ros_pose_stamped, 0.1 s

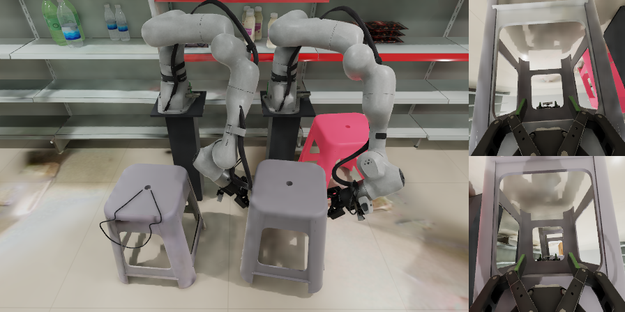R -480 -393 393, 14 73 -67, -98 20 2, 86. L -426 -126 378, -15 -75 -64, 98 -19 -1, 86. Camera -1276 -33 1349, 77 0 -64, 0 -100 0
right_pose: {position: {x: -0.4796, y: -0.3929, z: 0.3929}, orientation: {x: -0.574, y: 0.710, z: 0.264, w: 0.310}}
right_gripper: {position: 0.0856}
left_pose: {position: {x: -0.4262, y: -0.1260, z: 0.3777}, orientation: {x: 0.696, y: 0.579, z: -0.331, w: 0.266}}
left_gripper: {position: 0.0856}

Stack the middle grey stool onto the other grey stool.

right_pose: {position: {x: -0.4695, y: -0.3730, z: 0.4099}, orientation: {x: -0.572, y: 0.698, z: 0.273, w: 0.333}}
left_pose: {position: {x: -0.4257, y: -0.1483, z: 0.4104}, orientation: {x: 0.686, y: 0.573, z: -0.345, w: 0.287}}
